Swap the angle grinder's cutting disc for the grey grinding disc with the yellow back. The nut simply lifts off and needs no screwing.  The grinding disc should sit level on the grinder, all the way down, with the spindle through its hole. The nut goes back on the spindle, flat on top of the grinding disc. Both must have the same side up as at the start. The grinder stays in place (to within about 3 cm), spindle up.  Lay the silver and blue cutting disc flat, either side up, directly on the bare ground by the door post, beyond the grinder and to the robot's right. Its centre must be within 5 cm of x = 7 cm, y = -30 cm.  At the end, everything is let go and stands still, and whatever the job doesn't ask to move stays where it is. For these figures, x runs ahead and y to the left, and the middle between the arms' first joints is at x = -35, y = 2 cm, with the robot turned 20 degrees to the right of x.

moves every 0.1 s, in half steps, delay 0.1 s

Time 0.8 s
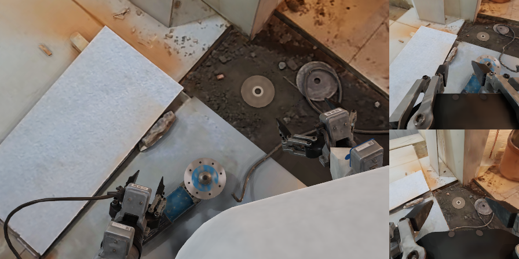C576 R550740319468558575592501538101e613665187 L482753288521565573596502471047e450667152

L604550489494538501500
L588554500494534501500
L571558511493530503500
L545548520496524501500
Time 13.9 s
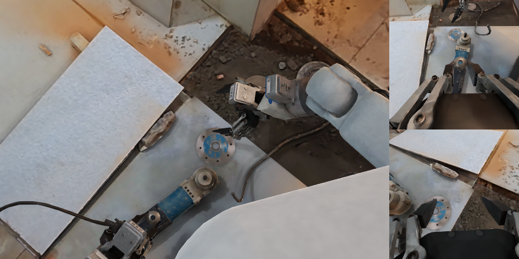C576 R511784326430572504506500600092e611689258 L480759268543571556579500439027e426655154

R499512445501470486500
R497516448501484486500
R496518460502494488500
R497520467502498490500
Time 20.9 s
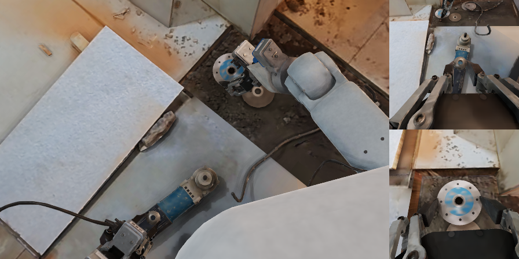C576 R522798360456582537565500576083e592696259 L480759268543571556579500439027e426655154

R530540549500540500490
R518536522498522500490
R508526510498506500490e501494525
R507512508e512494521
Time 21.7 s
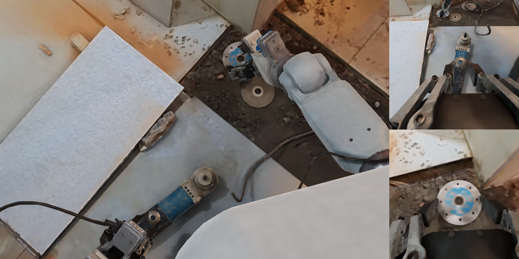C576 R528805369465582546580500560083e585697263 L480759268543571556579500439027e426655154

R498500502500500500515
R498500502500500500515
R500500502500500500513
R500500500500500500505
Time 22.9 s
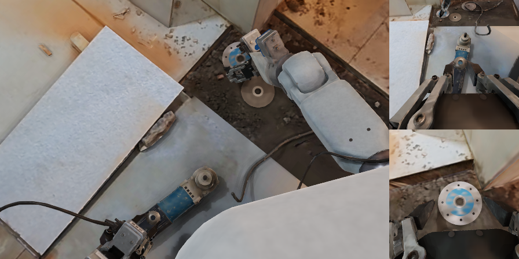C576 R528804369465582545579500561096e586697262 L480759268543571556579500439027e426655154

R522472464509498506500
R536482436510498508500e570492429
R538482426512498511500e573486424
R534494425510496508500
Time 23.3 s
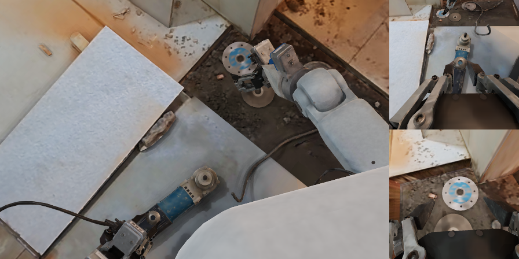C576 R533799361461577551579500561096e595696252 L480759268543571556579500439027e426655154

R527504432509496508500
R524504456509498506500
R522508466505498505500
R512504482
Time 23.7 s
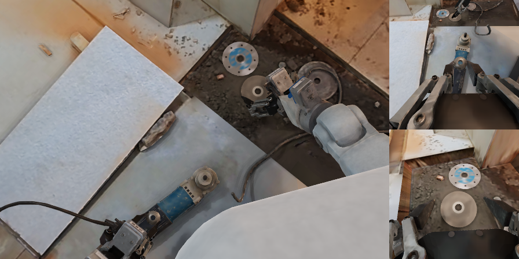C576 R537799349456571555577500563096e603694241 L480759268543571556579500439027e426655154

R509504496
hold
hold
hold
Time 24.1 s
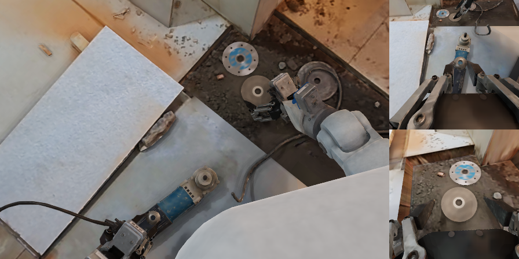C576 R538800348455571555577500564096e604694240 L480759268543571556579500439027e426655154

hold
R502508502
R500516500
R500520498
R498514498
R498512498
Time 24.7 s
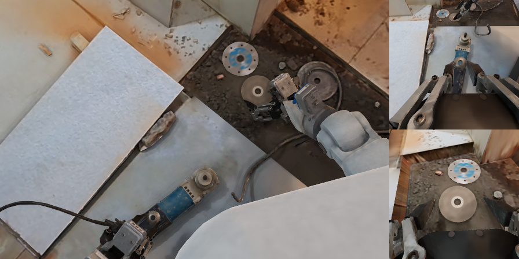C576 R539802348455570555578500563096e603694241 L480759268543571556579500439027e426655154

R497514497
R497516495
R497516495
R498510498
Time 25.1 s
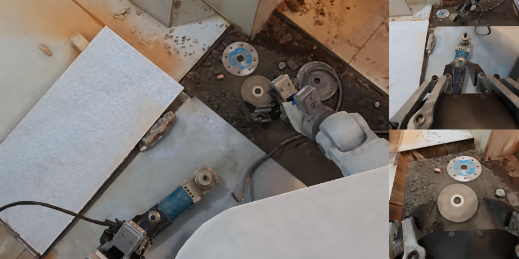C576 R539805348455570555578500563096e602695242 L480759268543571556579500439027e426655154

R498504498
hold
R497502497
R497502497
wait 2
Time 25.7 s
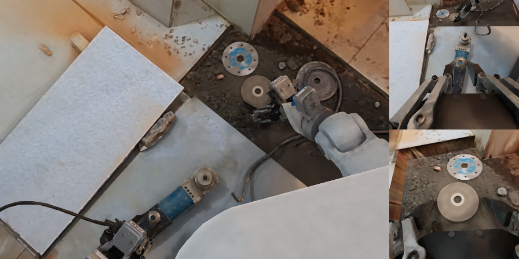C576 R539806348455571555577500563096e601695242 L480759268543571556579500439027e426655154

hold
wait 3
R500500500500500500460
R500500500500500500460
R500500500500500500460
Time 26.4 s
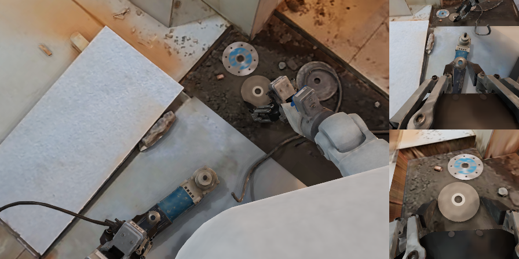C576 R538805348455570555577500563081e601695242 L480759268543571556579500439027e426655154

R501502496500500498460
R500502498500500498460
R500502498498502500460
hold
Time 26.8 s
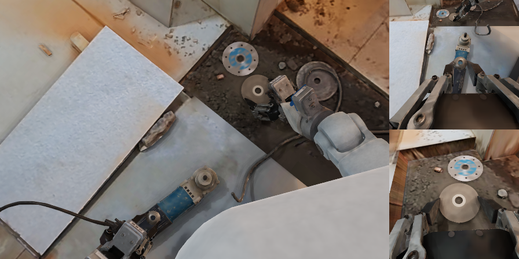C576 R538805348455570555577499563075e601695242 L480759268543571556579500439027e426655154

hold
R504502499
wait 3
R502494500
R502486502
R499472504
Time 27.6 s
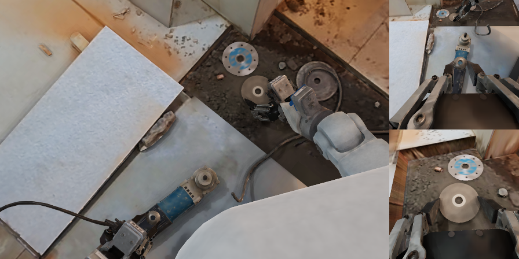C576 R538805348456571554578500563075e601695242 L480759268543571556579500439027e426655154

R496460507
R493466513
R493480513
R496490509
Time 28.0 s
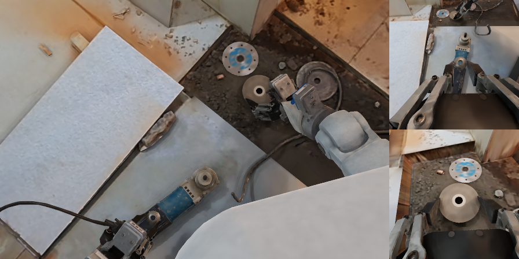C576 R538801347456572554578500563075e603694240 L480759268543571556579500439027e426655154

R498490510
R498492508
R499494506
R497496503
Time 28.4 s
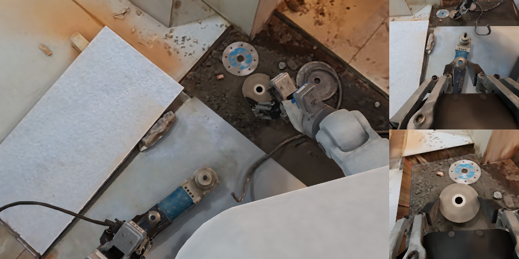C576 R538800348456571555578500563075e603694240 L480759268543571556579500439027e426655154

hold
hold
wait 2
R495494497500498500490e501500496
R481474486500496502490e500498482
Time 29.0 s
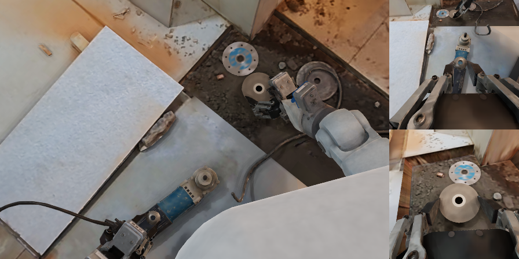C576 R538800348456571555578500563075e603694239 L480759268543571556579500439027e426655154

R463448472499492504490e500496461
R453424461499490504490e499494445
R457400462501490504490e500490434
R471388465502492502490e500486431
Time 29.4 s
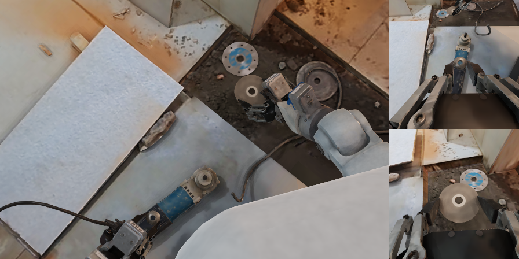C576 R532789342452571551574501567075e604693232 L480759268543571556579500439027e426655154

R484388468e500484433
R494394472502498498490e501484439
R501414478e500486451
R502444488e500490469
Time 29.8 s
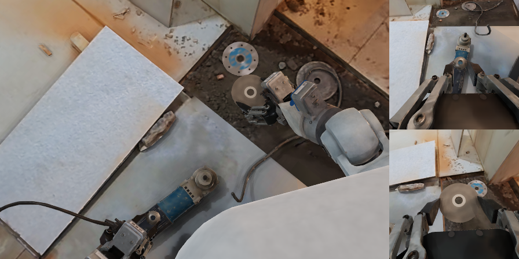C576 R529769336451571550572501570075e604690220 L480759268543571556579500439027e426655154

R501476494e499496485
R501496496
R501502494
R501504496
